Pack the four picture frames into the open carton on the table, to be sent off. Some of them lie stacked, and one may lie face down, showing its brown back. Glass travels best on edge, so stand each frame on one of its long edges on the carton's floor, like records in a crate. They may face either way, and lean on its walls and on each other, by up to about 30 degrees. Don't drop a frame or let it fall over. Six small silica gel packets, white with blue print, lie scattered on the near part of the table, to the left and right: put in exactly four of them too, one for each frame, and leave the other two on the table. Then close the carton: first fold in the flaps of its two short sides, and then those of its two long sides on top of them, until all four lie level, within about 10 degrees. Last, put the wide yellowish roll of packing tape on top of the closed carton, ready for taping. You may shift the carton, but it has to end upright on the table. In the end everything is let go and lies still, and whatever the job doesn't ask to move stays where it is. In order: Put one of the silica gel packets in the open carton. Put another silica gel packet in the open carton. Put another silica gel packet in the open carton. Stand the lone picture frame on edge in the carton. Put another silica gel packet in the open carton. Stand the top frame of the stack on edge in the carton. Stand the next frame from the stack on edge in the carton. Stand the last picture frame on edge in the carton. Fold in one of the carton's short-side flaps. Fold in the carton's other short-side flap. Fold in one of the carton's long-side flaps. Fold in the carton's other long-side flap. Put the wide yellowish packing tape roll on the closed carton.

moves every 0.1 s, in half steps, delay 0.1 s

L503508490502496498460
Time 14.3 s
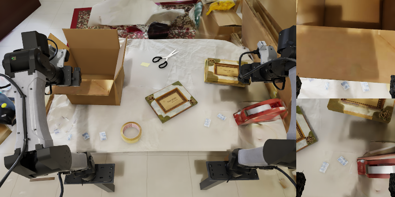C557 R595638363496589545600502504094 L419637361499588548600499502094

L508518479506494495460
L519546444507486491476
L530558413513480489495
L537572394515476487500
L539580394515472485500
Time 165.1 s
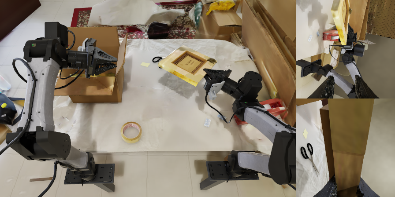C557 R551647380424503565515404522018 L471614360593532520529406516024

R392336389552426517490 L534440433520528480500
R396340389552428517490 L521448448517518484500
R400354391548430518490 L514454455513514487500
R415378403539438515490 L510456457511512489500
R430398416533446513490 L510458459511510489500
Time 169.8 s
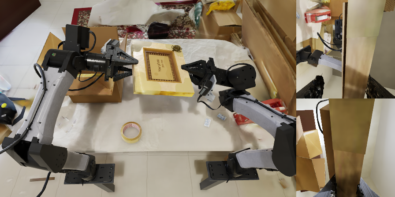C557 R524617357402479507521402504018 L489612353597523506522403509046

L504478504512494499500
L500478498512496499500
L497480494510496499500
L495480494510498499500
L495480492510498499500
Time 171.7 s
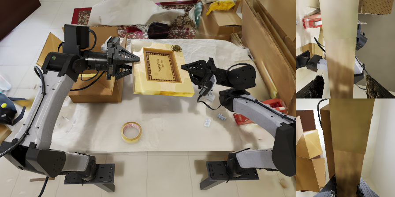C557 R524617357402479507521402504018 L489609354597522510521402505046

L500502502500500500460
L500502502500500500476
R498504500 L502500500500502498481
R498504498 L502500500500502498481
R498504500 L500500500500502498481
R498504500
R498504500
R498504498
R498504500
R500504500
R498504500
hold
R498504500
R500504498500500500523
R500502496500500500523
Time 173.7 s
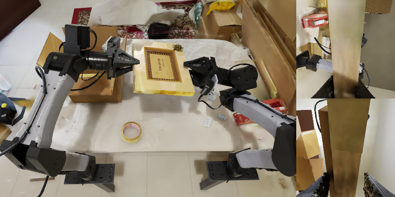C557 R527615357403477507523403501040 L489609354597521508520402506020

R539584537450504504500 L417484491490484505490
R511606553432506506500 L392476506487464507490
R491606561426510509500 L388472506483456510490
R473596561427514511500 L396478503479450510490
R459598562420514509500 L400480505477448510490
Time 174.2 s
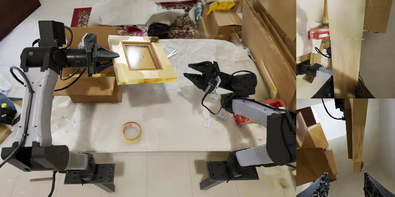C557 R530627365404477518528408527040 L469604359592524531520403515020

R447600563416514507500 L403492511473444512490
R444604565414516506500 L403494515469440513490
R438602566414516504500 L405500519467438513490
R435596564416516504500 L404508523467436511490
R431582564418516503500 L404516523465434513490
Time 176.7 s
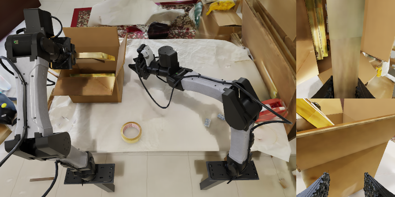C557 R477652397414522545546500589040 L427621378503575567499433575020

R492506499 L492496499500496504490
R494494499 L496496498
R496488498504498504500 L500496500
R496488498504498504500 L502496500
R496490498504498504500 L502496500
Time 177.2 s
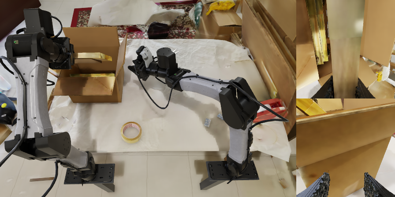C557 R476654397414523545546502589040 L426621378500575566499434575020

R498492498 L502496500
R500496498 L502496500
L502496500
hold
R500504498
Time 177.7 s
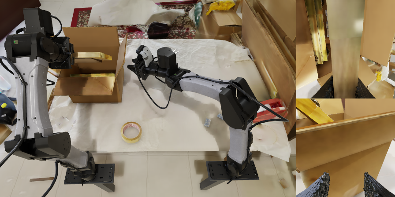C557 R475653397413521544546501589040 L426621378500574567499433574020

R502504500
R502504500
R502504500
R502504500
R502504500
R502504500
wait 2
R502504500500500498460 L502498498501508506490
R502504500500500498460 L502496500501516514490
R502504500500500498483 L500490504502532528490
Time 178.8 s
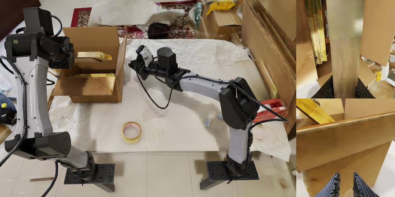C557 R475653397413521544546501589000 L426621378501574567500433574020

L501484508506546542490
L501480514507564560490
L501478516509576574490
L502474522509586583490
L500472524510590589490
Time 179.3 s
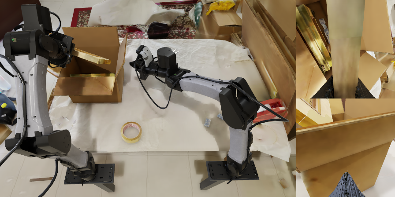C557 R475653397413521544546501589000 L426617380501572570545437564020

L500474524508592594490
L500478522506592594490
L502484518505590596490
L501490516503590596490
L501496512501590596490
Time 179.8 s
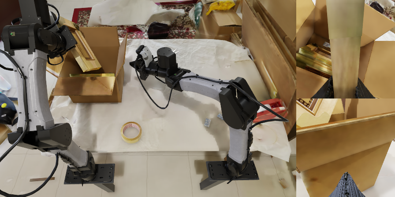C557 R475653397413521544546501589000 L426613384502569573594473523020

L499498512499590597490
L499502510497590597490
L499506510495590597490
L499514508492592595490
L499518506490592595490
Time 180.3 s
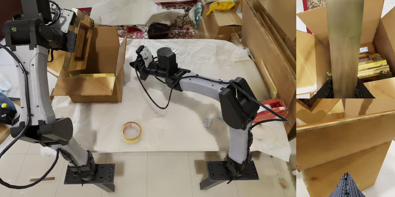C557 R475653397413521544546501589000 L426612387502570571592526472020

L498524504488592593490
L498526502488592591490
L498530500486590588490
L496530500485588584490
L496528500486578572490
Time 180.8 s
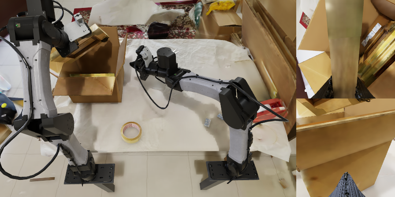C557 R475653397413521544546501589000 L426616389501575566542559431020

L496526500487568559490
L496522496490548543490
L498516496493534531490
L497512494494520519490
L497512494493512513490
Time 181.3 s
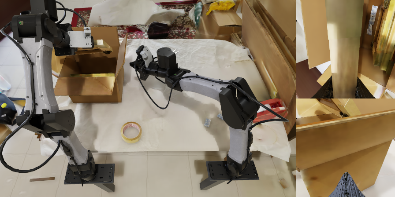C557 R475653397413521544546501589000 L426619390501577563506563423020

L497512494493508509490
L497512494495504507490
L497512494494504505490
L497510494494502503490
L497510494
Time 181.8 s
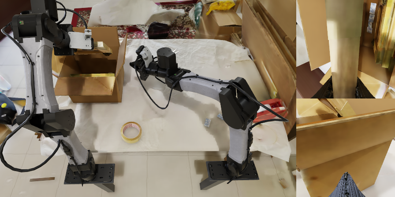C557 R475653397413522544546501589000 L426619389500578562501562422020

L498510496
L498506500
L498504502
L498504502
hold
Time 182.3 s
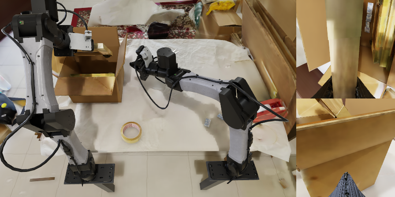C557 R475653397413522544546501589000 L426620389501579561501561421020

hold
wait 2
L499502508498500504490
L499504516497498506490
L502514542495498510490
L510520561495500512490
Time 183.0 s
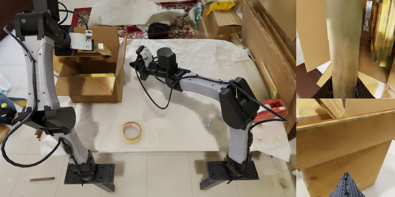C557 R475653397413522544546501589000 L425622392498581559500559419020

L512542565493502509490
L509562557490502505490
L502576542490500501490
L500578542494498499490
L500574542500498496490
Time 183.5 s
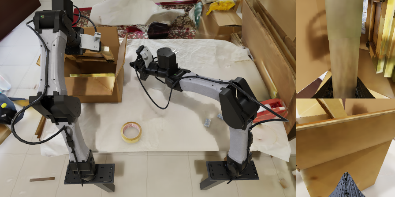C557 R475653397413522544546501589000 L427639402497588547497547412020

L497558538506498495490
L495548535507498493490
L497540530509498493490
L497540528505498493490
L498544526501498492490
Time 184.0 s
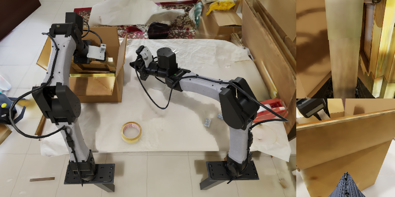C557 R475653397413522544546501589000 L426656406497592540498540408020

L502546526497498492490
L502562526491498493490
L504570522487498493490
L503564516487498493490
L503544510491498493490
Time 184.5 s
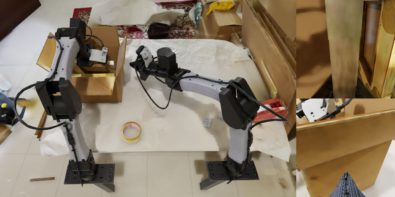C557 R475653397413522544546501589000 L426666410497594535498535406020

L505528506495498492490
L504516504497498494490
L504512502497498494490
L504512502497498494490
L504510502497498494490
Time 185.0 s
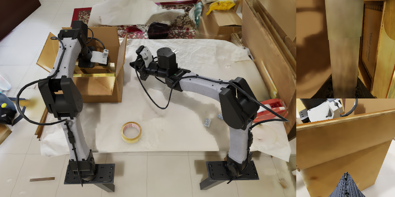C557 R475653397413522544546501589000 L426668410497594534498533406020

L504508502499498494490
L504506502499498494490
L504506502499498494490
L502506500499498494490
L500504500
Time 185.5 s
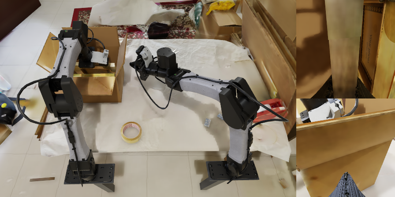C557 R475653397413522544546501589000 L426669411499594533499533406020

hold
L502504500
L502504498
L502504498
hold
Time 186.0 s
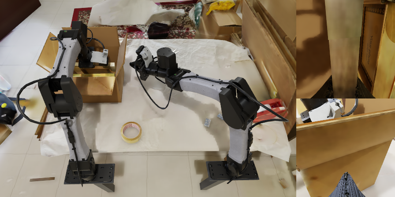C557 R475653397413522544546501589000 L426669411500594533500533406020

hold
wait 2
L502500496
L501500494496500500490
L501500490
L501496486494500501490
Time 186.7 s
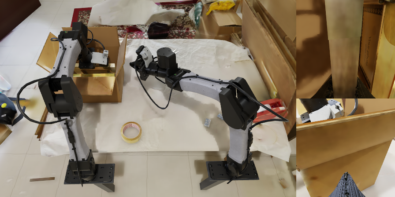C557 R475653397413522544546501589000 L426670410500595532500532405020

L501498484492500501490
L502498480492500501490
L502500476490500501490
L501500472488500501490
L501500468486500499490
L501502466484500499490
L503502464484500499490
L503502462482502500490
L503502462482502502490
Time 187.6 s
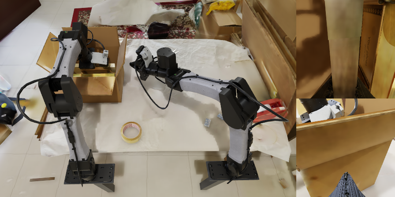C557 R475653397413522544546501589000 L426670410500595532501532405020

L503502462484502501490
L503502466484504501490
L501502466484502501490
L501502466484502501490
L501502466484502501490
L499502468486502501490
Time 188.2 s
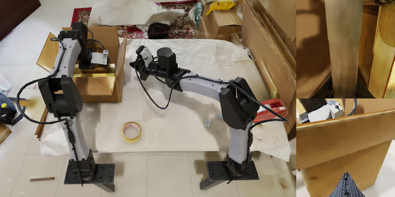C557 R475653397413522544546501589000 L426670409500595531501531405020

L499502470486502501490
L499504470486502501490
L499506472486502501490
L499510472488502501490
L500510474488502501490
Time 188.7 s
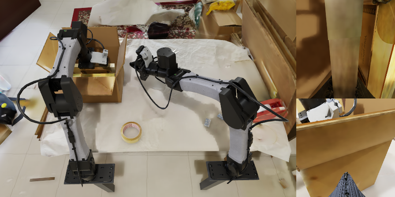C557 R475653397413522544546501589000 L426669409500595530501530405020

L500512474488500501490
L500512474488502501490
L500510474488500501490
L498510476492500501490
L498510478494500501490
L498512480500500500490
L501514484506502501490
L501516486510502501490
L501520490512502501490
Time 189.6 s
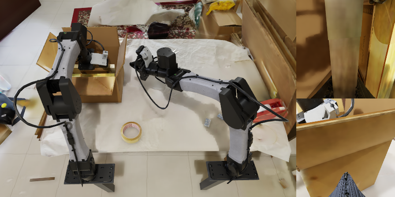C557 R475653397413522544546501589000 L426670407500594534501534406020

L500522496510502501490
L500524500506502501490
L500522504
L500518504
L500516504
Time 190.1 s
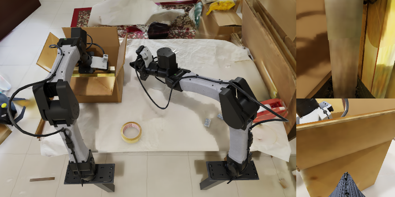C557 R475653397413522544546501589000 L426671406500593538501538407020

L500516504
L498516504
L498516504
L498514504
L501514506
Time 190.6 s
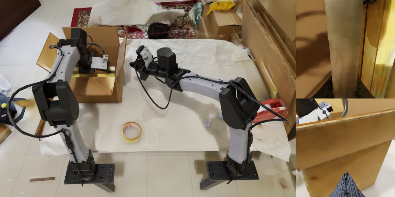C557 R475653397413522544546501589000 L426671406500592538501538408020

L501514506
L501514506
L498510502500500500514
L498504500500500500509
L500500500502500500507
L499490508
L499486508506498499500
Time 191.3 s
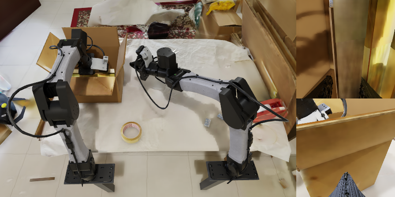C557 R475653397413522544546501589000 L426673405500593536500536407028

L501480506508498499500
L500466500512500501500
L501452494514498501500
L501426486522498500500
L500400482528498501500
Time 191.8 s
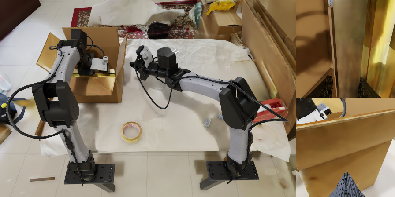C557 R475653397413522544546501589000 L426671403500593537500537407028

L500380482534498501500
L499370492540498500500
L498380522546498502500
L497398538546498502500
L498420548542498500500
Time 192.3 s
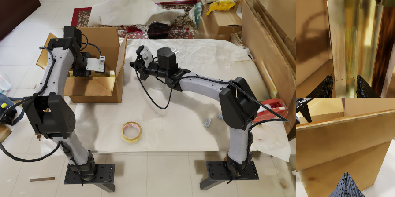C557 R475653397413522544546501589000 L427659393499592539499539408027

L497430554540498500500
L497432554538498501500
L497432556538498501500
L497432556540498500500
L497430558540496500500
L497432556540496500500
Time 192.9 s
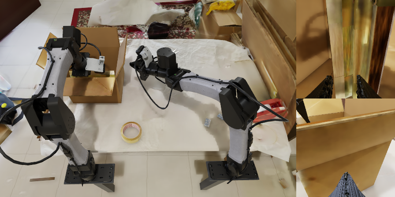C557 R475653397413522544546501589000 L427659392499592539499539408028

L497438558538498501500
L497446558534498499500
L499458552528498499500
L498470544524498500500
L499482534518498498500
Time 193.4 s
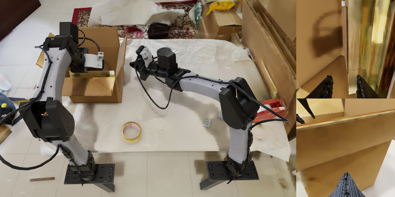C557 R475653397413522544546501589000 L427652396499587549499549413028

L500488526512498499500
L499494516508498499500
L501498508
L500502504
L500504500
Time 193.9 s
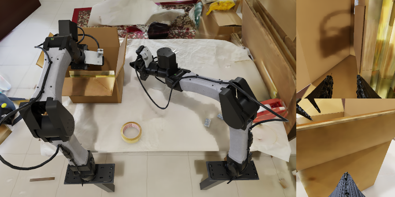C557 R475653397413522544546501589000 L426650399499584555500555416028

L500506496
L500508496
L502506496
L500506496
L500506496
L500506496
L500506496
L500506496
L500504498
hold
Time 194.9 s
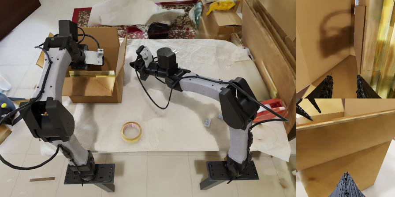C557 R475653397413522544546501589000 L426651399499584555500555416028

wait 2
L499510494492500499505
L499518490488500499505
L501534488476500498500
L501550490466502499500
L500562496460502498500
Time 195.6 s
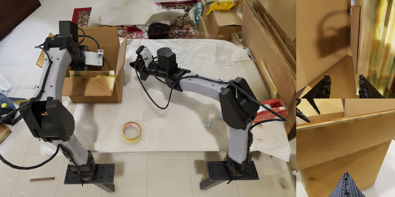C557 R475653397413522544546501589000 L426652398499587550500550413032

L500570496456502498500
L500572498460502498500
L500568500464502499500
L500562502472502499500
L501558506478502500500
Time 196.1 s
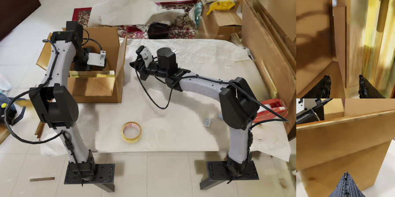C557 R475653397413522544546501589000 L426664401500594533501533406032

L500548504484502499500
L502538502488502499500
L500534500490502501500
L500536498490502501500
L500536498488502501500
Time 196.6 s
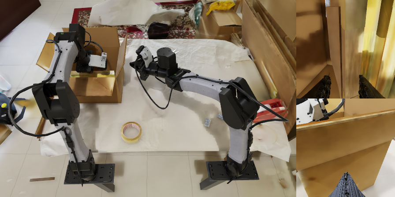C557 R475653397413522544546501589000 L426667401500596530501530404032

L500534500490502499500
L500530502492502499500
L500530502492502501500
L502530502492502501500
L500530502492502501500
L498526502492502501500
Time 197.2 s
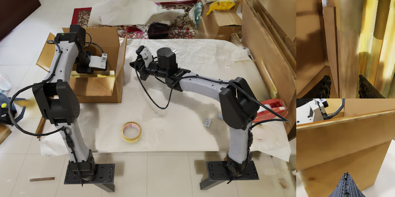C557 R475653397413522544546501589000 L426669401500596528501528404032

L500520502494502501500
L500510500
hold
hold
hold
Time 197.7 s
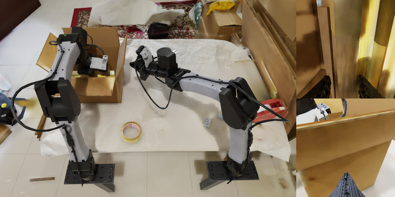C557 R475653397413522544546501589000 L426672401500597525500525403032

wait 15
L500500500
L500506502
L500510504
L500512504
L500512504
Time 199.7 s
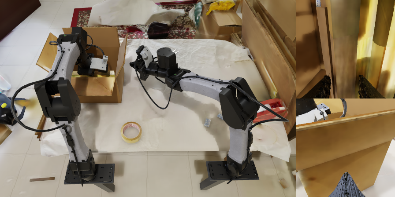C557 R475653397413522544546501589000 L426672401500597525500525403032

L500514504
L499512508
L499510510502498500500
L499506516504498500500
L500504524506500499500
L501502532510500499500
L500498540514498499500
L498494550518498500500
L499490558522498500500
L498488568526500500500
L499484580530498499500
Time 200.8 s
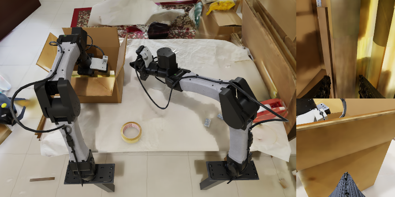C557 R475653397413522544546501589000 L426672401500597526500526403032

L498480591534498499500
L498480595534498499500
L498486589530498499500
L499496580526498500500
L500502572524498500500
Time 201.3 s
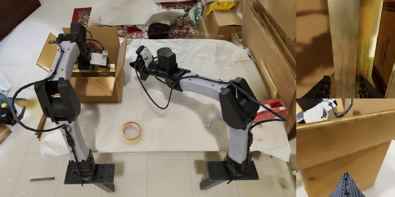C557 R475653397413522544546501589000 L426668411500591540500540409032

L500506568522498498500
L500512566520498498500
L500518562518498498500
L499522560516498499500
L501528554514498497500
